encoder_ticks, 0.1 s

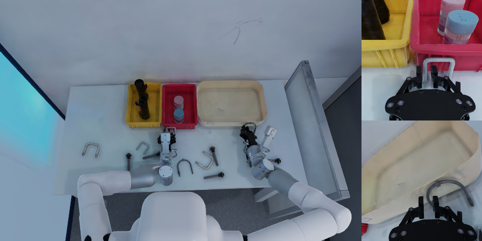R joints 63 68 -105 -97 116 -30 -11, 542 -328 65, 92 10 -37, -10 -87 -49, 15. L joints -54 23 102 -88 -70 -19 72, 532 64 35, 96 3 -29, 4 -100 0, 15. Camera 10 -15 1262, 43 1 -90, 1 -100 0
2767,2823,849,941,3366,1705,1926,15,1433,2309,3206,1045,1252,1828,2863,15

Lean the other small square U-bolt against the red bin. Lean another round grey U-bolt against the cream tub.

2776,2873,847,880,3348,1707,1908,16,1432,2329,3211,982,1266,1839,2906,16
